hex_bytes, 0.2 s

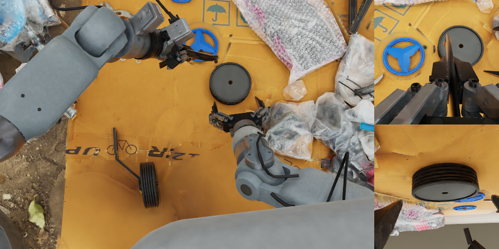R 120 1120 360, -9 64 76, -99 1 -12, 101. L 20 1012 434, 61 77 18, 41 -11 -90, 7. Camera 1170, 0 97 26, 100 0 0

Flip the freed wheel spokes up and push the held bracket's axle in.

7FD80B8028008008000007F27897AA800800800FFF
